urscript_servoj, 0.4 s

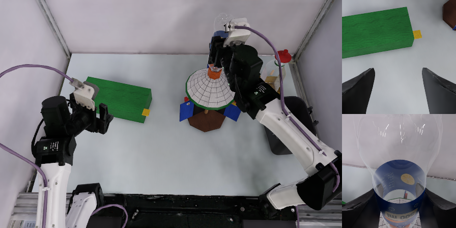R joints 33 82 81 0 23 1, 418 -106 408, 98 18 -1, 18 -98 0, 49. L joints 7 43 53 -39 26 14, 248 268 273, 84 -35 -42, -39 -92 -1, 66. Camera -180 27 983, 51 2 -86, 2 -100 -1
servoj([0.5805, 1.4363, 1.4142, -0.0034, 0.3963, 0.0101]) # right
rq_move(117) # right
servoj([0.1200, 0.7489, 0.9246, -0.6737, 0.4535, 0.2465]) # left
rq_move(70) # left

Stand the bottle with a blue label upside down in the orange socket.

servoj([0.5841, 1.4224, 1.3826, 0.0184, 0.3983, 0.0080]) # right
rq_move(229) # right
